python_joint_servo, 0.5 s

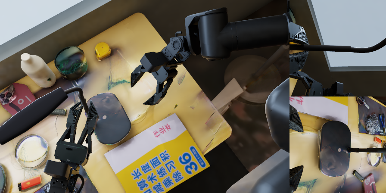R joints -44 -30 75 -88 -21 27 36, 394 56 69, 1 67 -75, 100 -1 0, 71. L joints 22 25 7 -96 24 -20 -48, 409 209 225, 70 -72 -2, -72 -70 -5, 15. Camera 137 202 954, 26 -18 -95, -56 -83 0
right.servo_j([-0.772, -0.517, 1.301, -1.539, -0.364, 0.468, 0.620])
right.gripper.move(0.071)
left.servo_j([0.377, 0.438, 0.117, -1.683, 0.411, -0.343, -0.833])
left.gripper.move(0.015)

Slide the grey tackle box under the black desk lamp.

right.gripper.move(0.072)
left.servo_j([0.359, 0.424, 0.105, -1.640, 0.404, -0.379, -0.845])
left.gripper.move(0.043)
